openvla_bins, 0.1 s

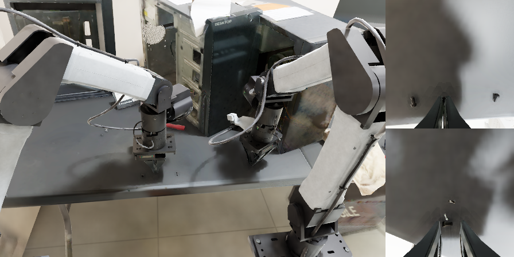R 172 86 761, -7 77 64, 78 -36 52, 22. L -99 103 718, -6 78 62, 99 -4 15, 4. Camera 553, 7 -79 -62

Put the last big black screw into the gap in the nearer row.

128 128 128 128 128 128 57 128 128 128 128 128 128 0
